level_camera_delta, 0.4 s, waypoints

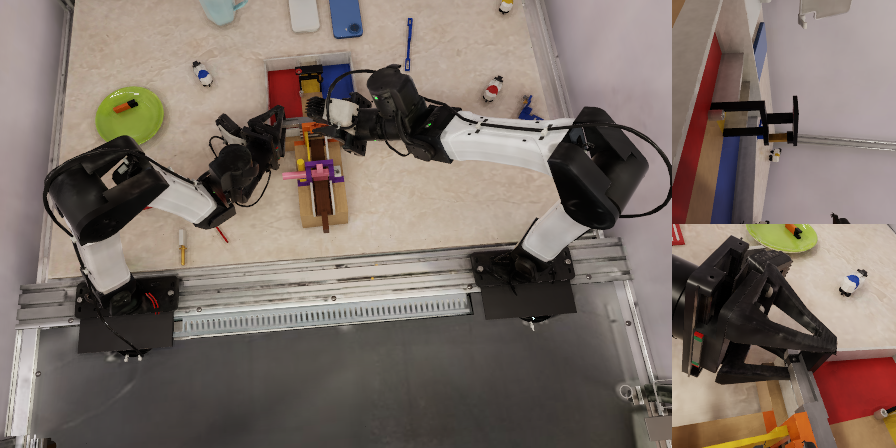R -34 767 416, -85 47 23, 14 -23 96, 17. L -117 815 459, 39 14 91, -1 -99 16, 42. Camera 912, 0 96 28, 100 0 0

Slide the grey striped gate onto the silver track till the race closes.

R500500500500500500499 L507500501500500500488
